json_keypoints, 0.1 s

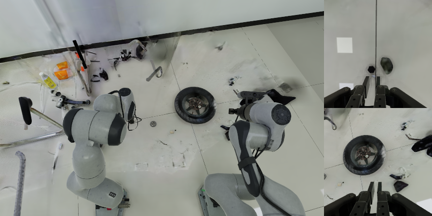R 353 -370 396, 49 1 -87, -4 -100 -3, 10. L 481 213 25, 0 0 -100, 97 24 0, 17. Camera -99 34 1256, 48 -3 -88, -1 -100 2
{"right": {"points": [293.6, -370.9, 500.3, 353.3, -354.9, 396.3, 352.0, -385.2, 395.3]}, "left": {"points": [480.8, 212.2, 144.6, 498.5, 217.2, 24.5, 462.5, 208.4, 24.6]}}

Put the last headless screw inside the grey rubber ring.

{"right": {"points": [293.7, -371.0, 500.3, 353.3, -355.1, 396.3, 352.0, -385.2, 395.3]}, "left": {"points": [480.9, 210.3, 136.6, 499.2, 214.9, 16.6, 462.7, 206.4, 16.6]}}
